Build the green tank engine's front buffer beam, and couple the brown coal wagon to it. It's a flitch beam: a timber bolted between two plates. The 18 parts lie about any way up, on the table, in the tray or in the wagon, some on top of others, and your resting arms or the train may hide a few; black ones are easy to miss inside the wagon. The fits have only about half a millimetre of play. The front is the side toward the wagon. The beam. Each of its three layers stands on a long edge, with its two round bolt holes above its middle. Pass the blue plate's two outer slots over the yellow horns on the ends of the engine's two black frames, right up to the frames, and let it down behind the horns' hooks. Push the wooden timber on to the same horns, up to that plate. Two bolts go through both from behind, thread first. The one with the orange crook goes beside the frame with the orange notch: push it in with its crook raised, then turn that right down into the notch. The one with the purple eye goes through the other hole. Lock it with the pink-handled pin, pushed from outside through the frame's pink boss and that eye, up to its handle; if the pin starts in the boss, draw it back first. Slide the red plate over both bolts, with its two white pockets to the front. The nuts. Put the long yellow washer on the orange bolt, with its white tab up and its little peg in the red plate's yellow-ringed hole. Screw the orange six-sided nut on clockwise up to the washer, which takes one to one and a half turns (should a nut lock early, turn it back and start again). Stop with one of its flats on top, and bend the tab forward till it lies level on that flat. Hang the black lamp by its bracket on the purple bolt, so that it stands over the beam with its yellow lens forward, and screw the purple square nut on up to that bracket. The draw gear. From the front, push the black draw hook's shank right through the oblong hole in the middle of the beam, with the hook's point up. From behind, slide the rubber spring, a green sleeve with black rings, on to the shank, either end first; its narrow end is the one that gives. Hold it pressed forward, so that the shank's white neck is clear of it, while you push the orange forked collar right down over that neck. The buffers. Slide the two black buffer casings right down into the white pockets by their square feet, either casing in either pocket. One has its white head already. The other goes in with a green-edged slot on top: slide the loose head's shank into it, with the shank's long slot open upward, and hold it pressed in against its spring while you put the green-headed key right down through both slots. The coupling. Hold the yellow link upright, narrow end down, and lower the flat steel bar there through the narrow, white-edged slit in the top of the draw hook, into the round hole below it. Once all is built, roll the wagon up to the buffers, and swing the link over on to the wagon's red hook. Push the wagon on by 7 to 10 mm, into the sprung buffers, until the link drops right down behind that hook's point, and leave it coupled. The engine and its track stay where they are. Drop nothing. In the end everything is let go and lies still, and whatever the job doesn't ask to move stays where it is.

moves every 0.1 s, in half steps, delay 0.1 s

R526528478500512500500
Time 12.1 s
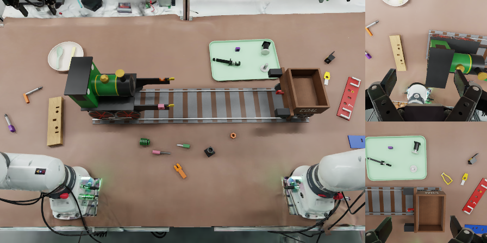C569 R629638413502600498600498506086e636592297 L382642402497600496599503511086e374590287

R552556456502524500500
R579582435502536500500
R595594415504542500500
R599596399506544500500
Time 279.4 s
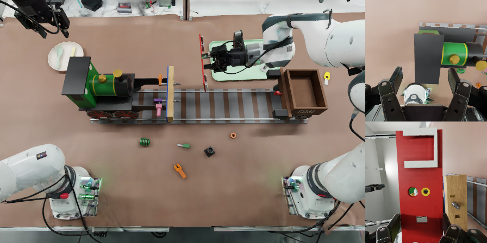C569 R518696395402517496517598495064e617602317 L391651389499600499600501503070e388591270

R435602443512508528490
R455610438510510520490
R471614432508510514490
R471602442506510510490
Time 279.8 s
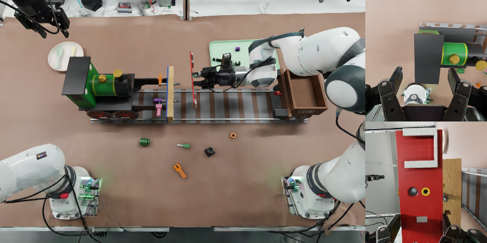C569 R507711383400504495504600499064e609610325 L391651389499600499600501503070e388591270

R466586452506510506490
R452552478506510504490
R444526497506510504490
R454508512506508504490
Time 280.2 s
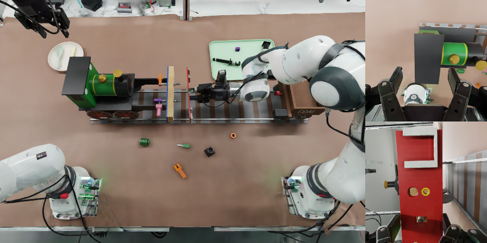C569 R502725371400502496502600499064e604617330 L391651389499600499600501503070e388591270

R468504522506508502490
R480508528506510502490
R488512528506512500490
R490514526504512500490
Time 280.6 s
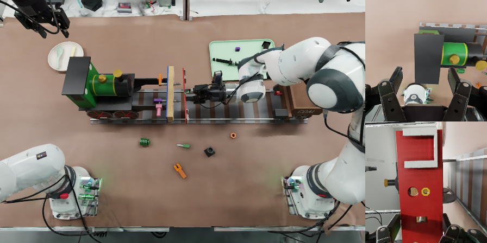C569 R499724370400500495500600500064e602618330 L391651389499600499600501503070e388591270

R490516524504510500490
R490516522504510500490
R490516522504510500490
R490516522504510500490
R490516522504510500490
R490516522504510500490
R490514518504508500490
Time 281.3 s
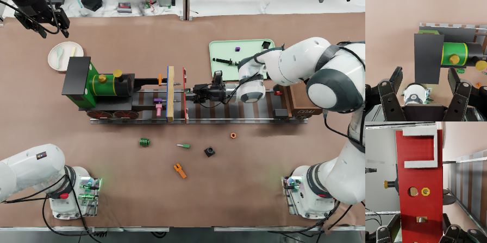C569 R498724371400500496500600500064e602618330 L391651389499600499600501503070e388591270

R492510514504506500490
R496506510
R500500508
R500498506
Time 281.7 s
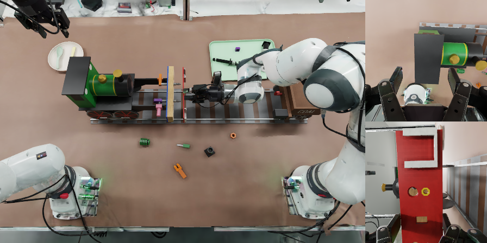C569 R497726372400500499500600501064e601620330 L391651389499600499600501503070e388591270

R502498506
R502498504
R502498504
R502498504
R502498504
R502498504
R502498504
R502498502
R502498502
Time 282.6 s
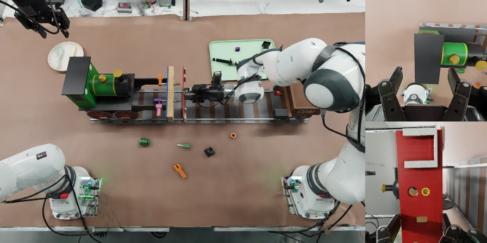C569 R497727373400500499500600502064e601620331 L391651389499600499600501503070e388591270

hold
R492496502
R486496504
R482496504
R478498504
R478500502498500502490
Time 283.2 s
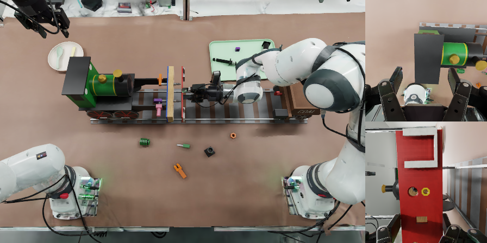C569 R496726373400500500500600502064e601620330 L391651389499600499600501503070e388591270

R478502502
R480504502
R486504502
R490502502
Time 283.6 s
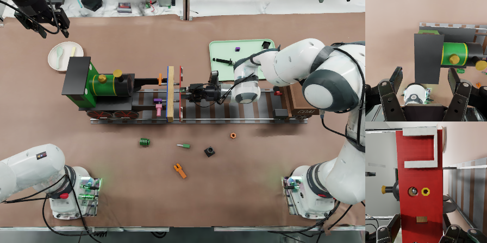C569 R493726373400500500500600502064e600620331 L391651389499600499600501503070e388591270

R492502500
R494502500
R494502500
R494502500
R494502500
R494502500
R494500500
R496500500
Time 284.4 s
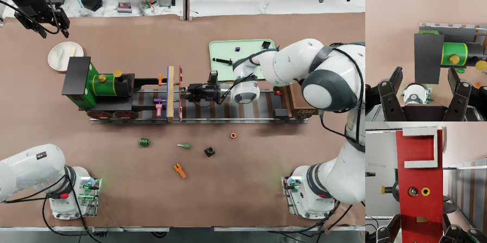C569 R493726374400499500499600502064e600621331 L391651389499600499600501503070e388591270

R496498500
hold
hold
R494500498
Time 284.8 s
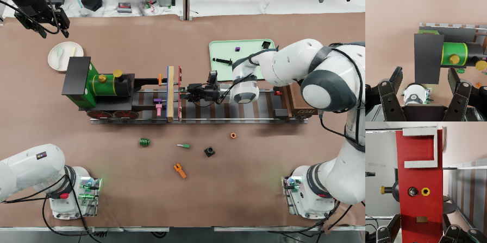C569 R492726374400499500499600502064e600621331 L391651389499600499600501503070e388591270

R488500498
R486500498
R482500498
R482500500
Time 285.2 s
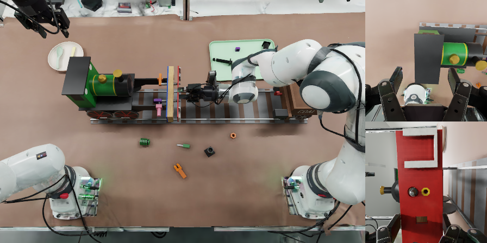C569 R491726374400499500499600502064e599622331 L391651389499600499600501503070e388591270

R484498500
R482498500
R482498500
R482498500
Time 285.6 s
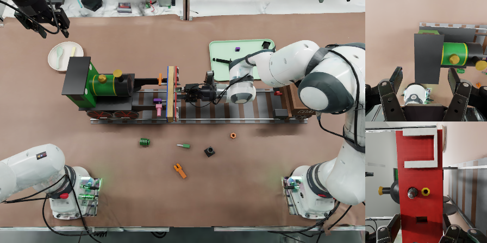C569 R488726373400500500500600502064e598622331 L391651389499600499600501503070e388591270

R480498500
R480498500
R482498500
R500500500
